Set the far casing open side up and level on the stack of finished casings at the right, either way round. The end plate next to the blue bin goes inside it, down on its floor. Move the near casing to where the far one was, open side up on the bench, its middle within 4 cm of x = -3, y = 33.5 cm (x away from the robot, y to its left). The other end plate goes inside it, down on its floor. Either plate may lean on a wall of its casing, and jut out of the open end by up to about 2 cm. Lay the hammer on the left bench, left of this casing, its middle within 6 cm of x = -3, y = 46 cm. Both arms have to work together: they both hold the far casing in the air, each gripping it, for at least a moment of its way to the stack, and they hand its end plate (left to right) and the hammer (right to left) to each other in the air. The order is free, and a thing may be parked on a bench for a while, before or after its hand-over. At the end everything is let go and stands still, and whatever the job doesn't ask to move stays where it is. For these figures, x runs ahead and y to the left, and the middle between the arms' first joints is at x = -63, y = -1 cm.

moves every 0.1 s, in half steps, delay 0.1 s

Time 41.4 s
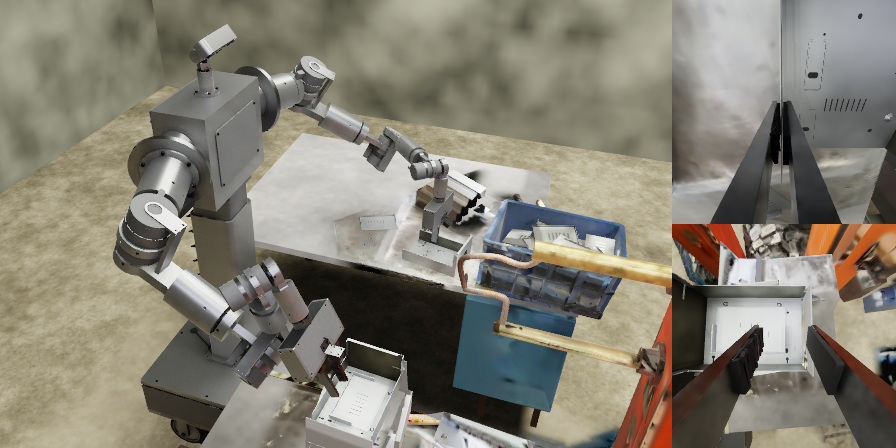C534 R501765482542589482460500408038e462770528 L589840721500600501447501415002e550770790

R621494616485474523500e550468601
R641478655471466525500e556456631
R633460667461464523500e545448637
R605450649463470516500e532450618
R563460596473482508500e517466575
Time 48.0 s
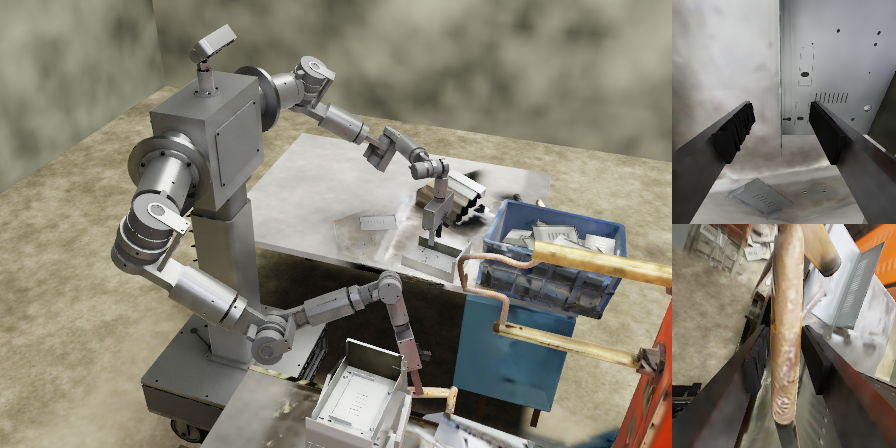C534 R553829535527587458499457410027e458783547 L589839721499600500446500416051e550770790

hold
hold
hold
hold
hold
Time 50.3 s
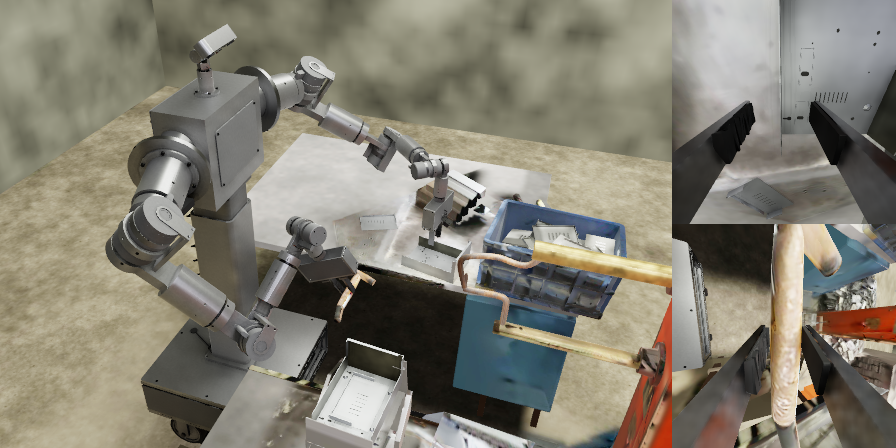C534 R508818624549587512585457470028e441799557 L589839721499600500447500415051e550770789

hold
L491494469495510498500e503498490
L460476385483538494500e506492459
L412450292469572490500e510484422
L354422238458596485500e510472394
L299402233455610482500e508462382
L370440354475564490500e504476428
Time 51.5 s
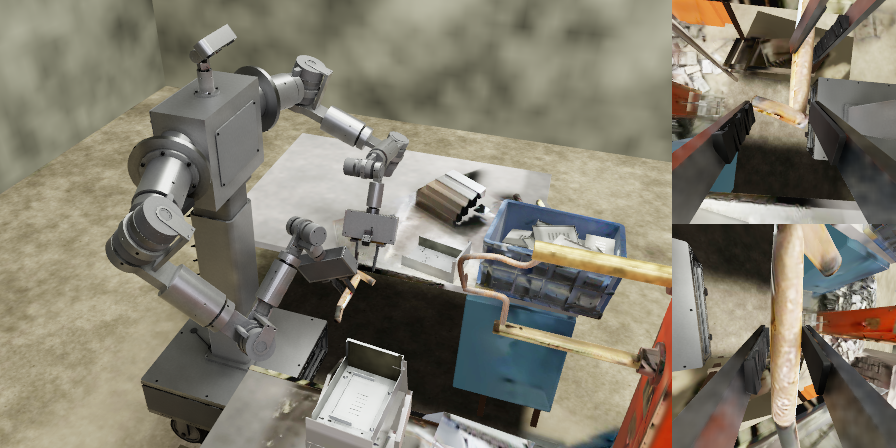C534 R508818624549587512585457470028e441799557 L518809641485587454404499529051e552757753

L491498499
hold
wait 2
L498510494
L496520489
L495524487
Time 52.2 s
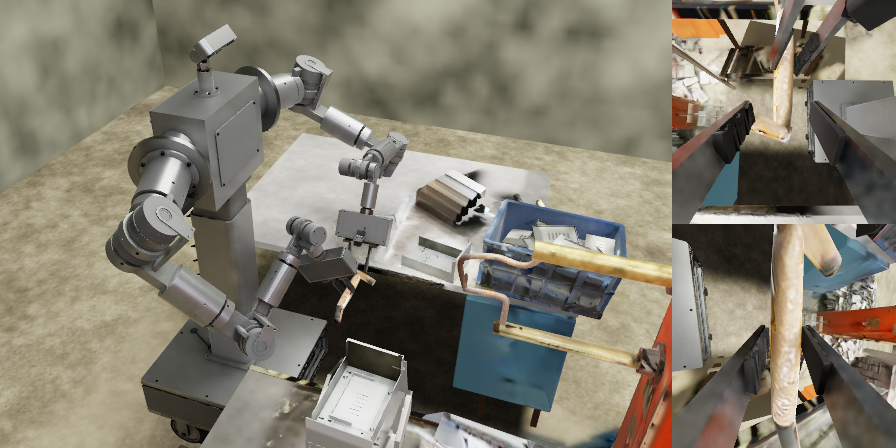C534 R508818624549587512585457470028e441799557 L514810638483586453406500534051e551757750

L497518491
L495516491
L495518491
L495518491
L497516491
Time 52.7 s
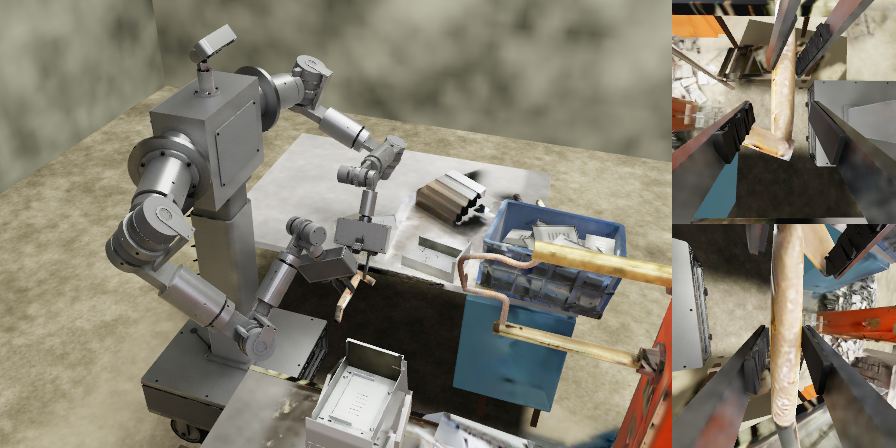C534 R508818624549587512585457470028e441799557 L513814636483587453406500534051e549759749

L497514492
L496514495
L496510495
L498508494
L499508496
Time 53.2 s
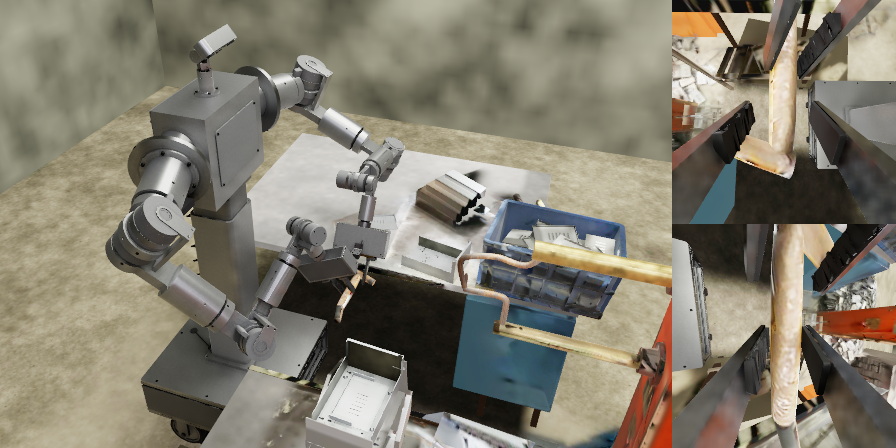C534 R508818624549587512585457470028e441799557 L513817634483587453406500534051e547760747

L497510497
L499508496
L499508496
L497506497
L497506497
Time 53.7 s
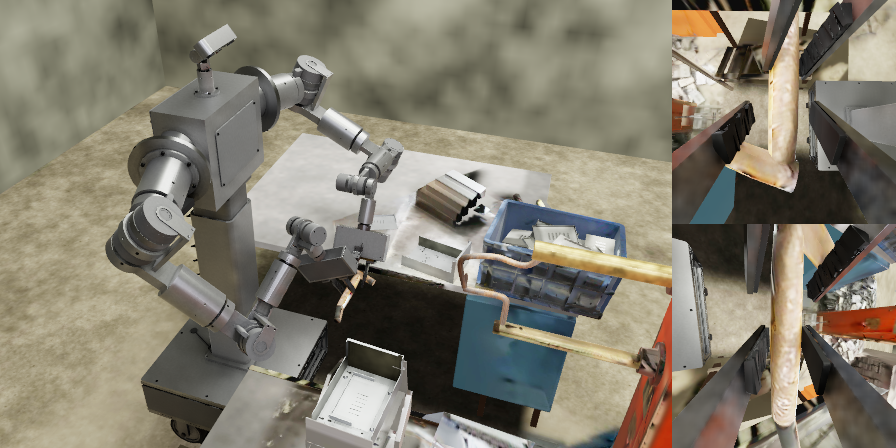C534 R508818624549587512585457470028e441799557 L512819633483587453406500534051e547761747

L499506496
L499504498
L499504498
L499504498
L497502499502502499460
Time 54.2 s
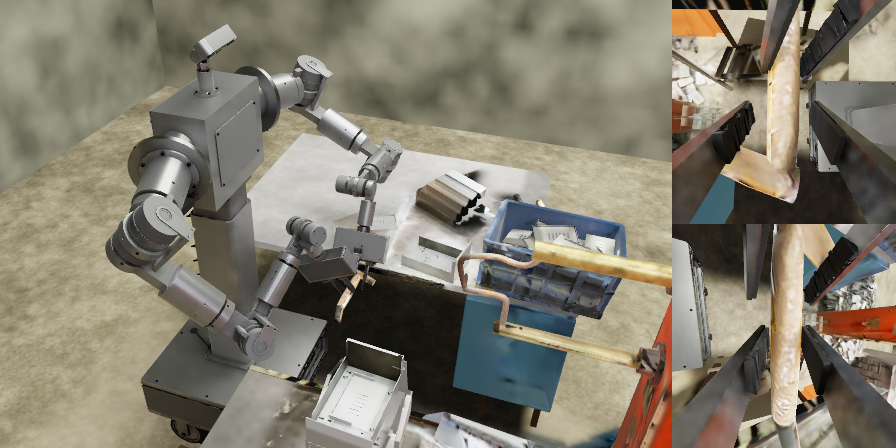C534 R508818624549587512585457470028e441799557 L512820633483587453406500534051e546762746

L497502499502502499460
L500500500499500498472
L500500500499500498474
L500500500500500500474
L500500500500500500474
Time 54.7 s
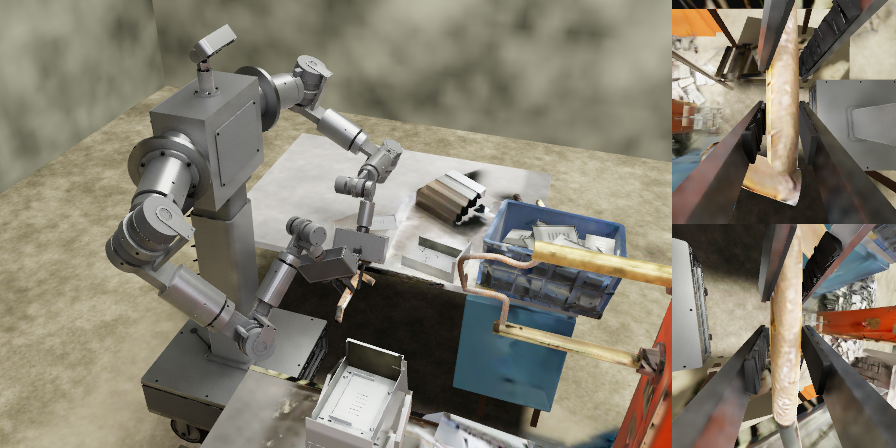C534 R508818624549587512585457470028e441799557 L512821632483587453406500535026e546761745

hold
hold
R501492502 L500492500
R501484502 L500484500
R502488499 L500488500
R502496499
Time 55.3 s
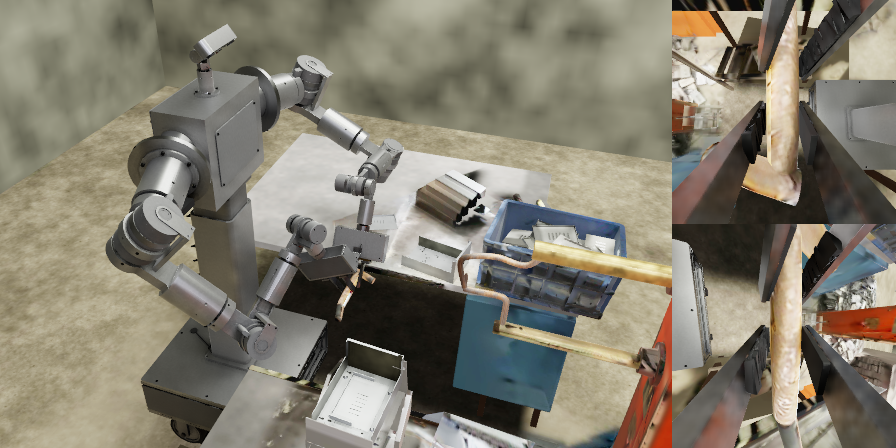C534 R508816624548587511585457470027e442798558 L512819633483587454406500534026e546761745

hold
hold
R500500500500500500523
R500500500500500500523
R500500500500500500514
hold
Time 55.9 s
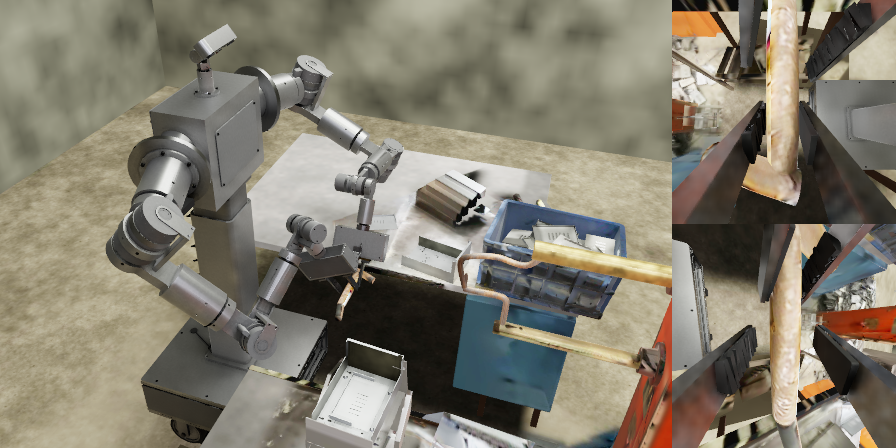C534 R508816624549587512585457470050e442798558 L512819633483587454406500534026e546760745

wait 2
R496492499
R489482498
R489480498
R490480497
R489480498500502500489
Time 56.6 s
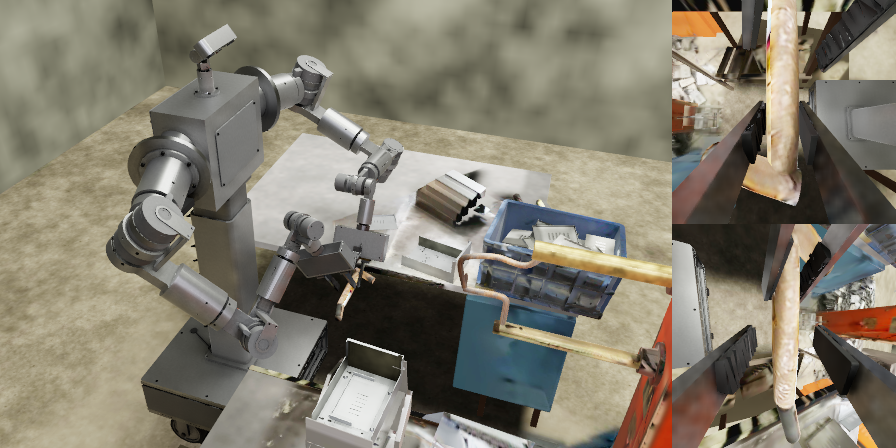C534 R506812623548587512585457470050e443797558 L512819633483587454406501534026e546760745

R489480498500502500489
R494488500500500500495
R500496500
hold
hold
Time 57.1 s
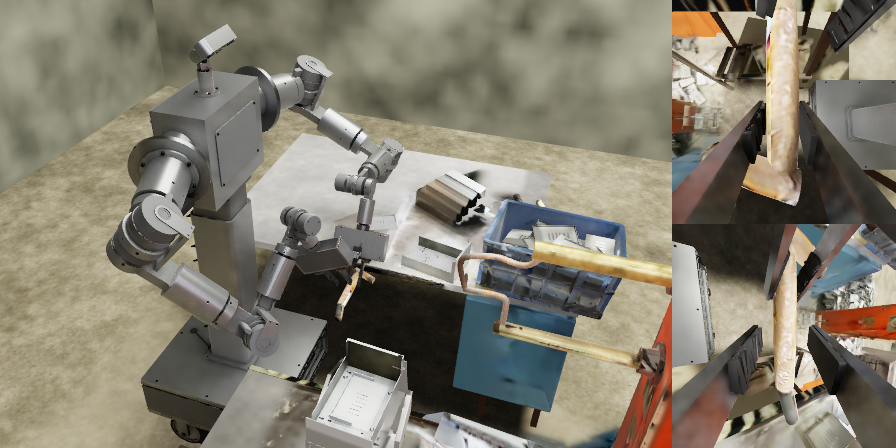C534 R505809623549587511585457469040e444796559 L512819633483587454406501534026e547761747

hold
L511502507499496503490e502508512
L539504532499484509490e506524547
L577508570501468515490e511544590
L613514606502454516490e507558631
L646516645501444515490e499560668
L668516686502436512490e488550696
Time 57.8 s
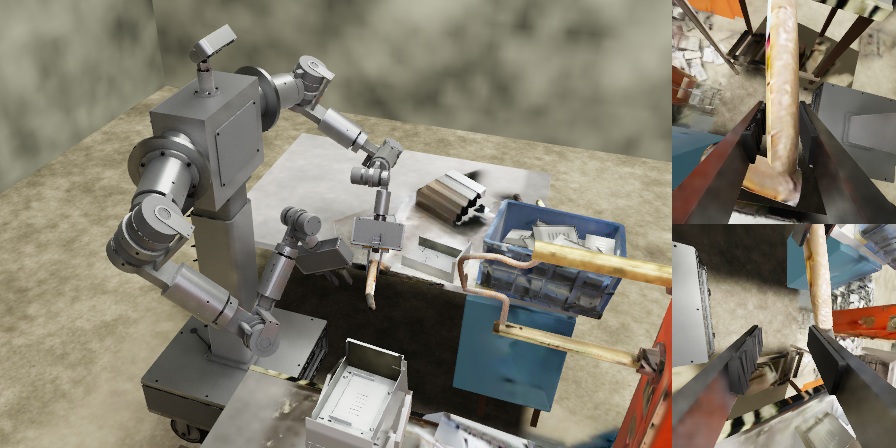C534 R505809623549587511585457469040e444796559 L536820655490585449401490502026e547770774

L676508721503430508490e474532709
L671494748506430500490e459510711
L655478756508434493490e452488696
L631462744509440488490e450468673
L599452713510450486490e455458640
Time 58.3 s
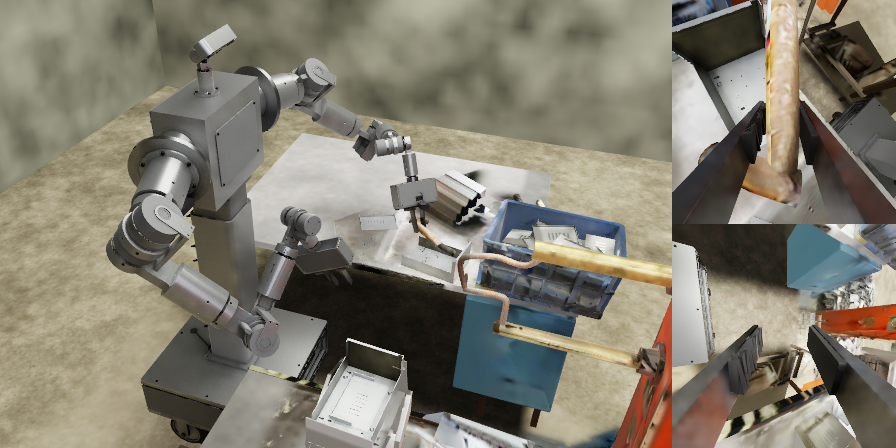C534 R505809623549587511585457469040e444796559 L576817712520587455415491447026e540774818

L570452662508464487490e464460600
L537468595504480492490e478474557
L513488536501492497490e491490522
L503498508
hold
